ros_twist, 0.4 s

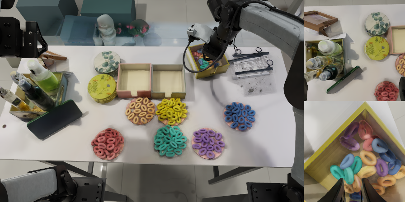R 455 -116 60, 16 15 -98, 89 -44 7, 20. L 273 352 325, 49 -1 -87, -1 -100 0, 98. Camera -23 52 679, 43 4 -90, 3 -100 -2

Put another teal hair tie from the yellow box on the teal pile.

right_twist: {linear: {x: 0.001, y: 0.001, z: -0.029}, angular: {x: -0.02, y: 0.05, z: 0.00}}
right_gripper: {position: 0.019}
left_twist: {linear: {x: 0.000, y: 0.000, z: 0.000}, angular: {x: 0.00, y: 0.00, z: 0.00}}
left_gripper: {position: 0.098}
